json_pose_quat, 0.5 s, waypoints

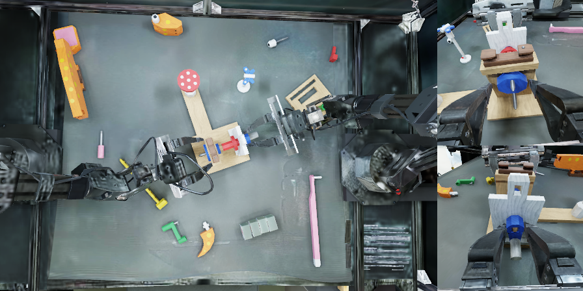R 71 -110 72, -35 90 -28, 93 37 5, 23. L 33 -1 74, 34 -87 -36, -94 -33 -9, 56. Camera 10 10 846, 5 -6 -100, 1 -100 6
{"right": {"position": [0.071, -0.110, 0.072], "rotation": [0.486, -0.433, -0.671, -0.354], "gripper": 0.023}, "left": {"position": [0.033, -0.001, 0.074], "rotation": [0.295, 0.658, -0.496, 0.484], "gripper": 0.056}}

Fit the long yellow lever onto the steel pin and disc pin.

{"right": {"gripper": 0.000}, "left": {"position": [0.017, 0.038, 0.089], "rotation": [0.295, 0.656, -0.500, 0.483], "gripper": 0.057}}
